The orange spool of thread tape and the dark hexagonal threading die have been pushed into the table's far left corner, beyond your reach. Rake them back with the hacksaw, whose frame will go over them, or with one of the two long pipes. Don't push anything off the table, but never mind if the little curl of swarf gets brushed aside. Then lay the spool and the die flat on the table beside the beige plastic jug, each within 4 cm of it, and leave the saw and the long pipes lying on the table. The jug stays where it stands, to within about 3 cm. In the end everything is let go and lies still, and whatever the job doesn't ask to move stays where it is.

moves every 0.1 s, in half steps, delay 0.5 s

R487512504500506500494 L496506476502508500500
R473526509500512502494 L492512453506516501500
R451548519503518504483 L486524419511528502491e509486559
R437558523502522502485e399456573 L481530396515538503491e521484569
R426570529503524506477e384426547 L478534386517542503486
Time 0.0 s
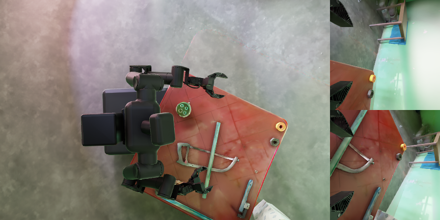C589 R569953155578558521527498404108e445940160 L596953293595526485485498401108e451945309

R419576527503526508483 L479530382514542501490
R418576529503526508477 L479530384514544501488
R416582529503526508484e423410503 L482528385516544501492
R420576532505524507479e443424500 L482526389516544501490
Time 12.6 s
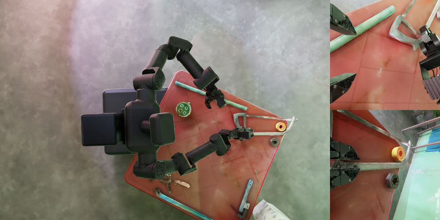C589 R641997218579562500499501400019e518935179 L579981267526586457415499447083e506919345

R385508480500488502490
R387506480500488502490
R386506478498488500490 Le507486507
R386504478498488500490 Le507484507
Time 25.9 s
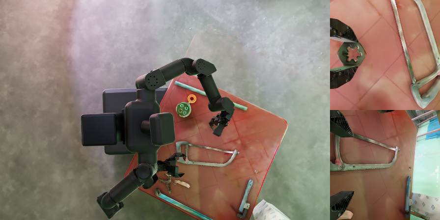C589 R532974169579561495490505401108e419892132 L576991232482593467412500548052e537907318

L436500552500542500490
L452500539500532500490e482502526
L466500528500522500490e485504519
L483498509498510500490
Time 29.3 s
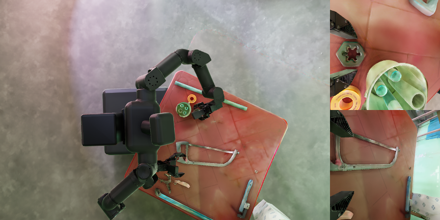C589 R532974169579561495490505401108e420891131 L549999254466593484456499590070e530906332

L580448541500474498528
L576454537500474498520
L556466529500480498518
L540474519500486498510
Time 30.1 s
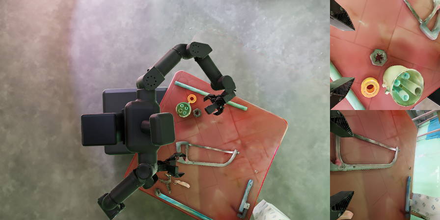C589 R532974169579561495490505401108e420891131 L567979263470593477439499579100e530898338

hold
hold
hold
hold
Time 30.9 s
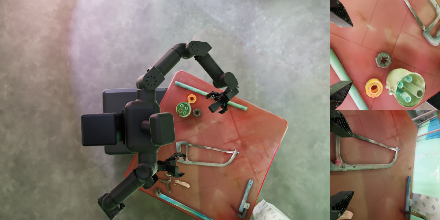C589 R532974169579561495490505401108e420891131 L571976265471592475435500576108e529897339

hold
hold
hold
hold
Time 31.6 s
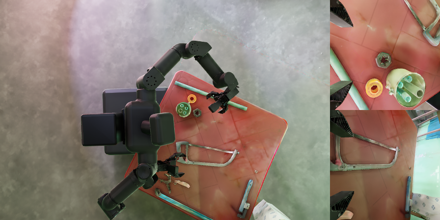C589 R532974169579561495490505401108e420891131 L571976265471592475435500576108e529897339

done
